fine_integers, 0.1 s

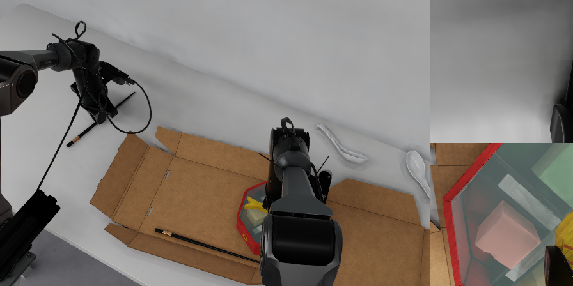R 316 -175 82, -1 -1 -100, -99 -16 1, 24. L 393 343 13, 0 0 -100, -20 -98 0, 5. Camera -201 -297 984, 54 28 -79, 46 -89 0
31594,-17463,8213,23848,-20310,-38,2387,39275,34337,1254,-31231,3220,-54,525

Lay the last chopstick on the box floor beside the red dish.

31607,-17433,8244,23867,-20311,-26,992,39274,34323,2804,-31300,3139,32,0
